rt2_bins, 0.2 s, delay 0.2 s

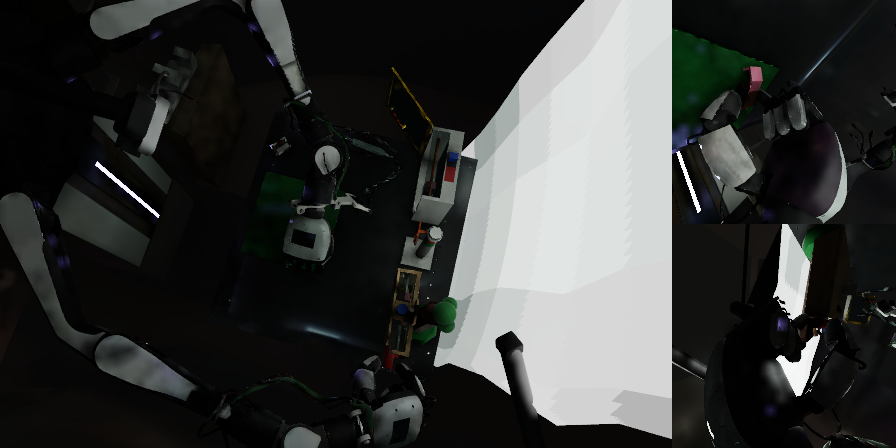R 618 -245 193, -11 86 -49, -99 -6 11, 27, tips 19 99 73, 20 46 77, 16 74 8, 35 72 0, 51 73 -14. L 397 -39 21, -41 -8 -91, 18 -98 0, 26, tips 33 -95 68, 30 -41 69, 21 -72 11, 36 -69 -3, 50 -67 -14. Camera 531 -268 1162, -7 25 -97, 97 26 0

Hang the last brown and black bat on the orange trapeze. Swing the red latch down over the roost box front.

0 128 130 128 127 128 129 255 128 125 127 128 131 127 128 128 128 128 128 128 128 128 128 128 128 128 128 128 127 255 128 128 128 128 128 128 128 128 128 128 128 128 128 128 128
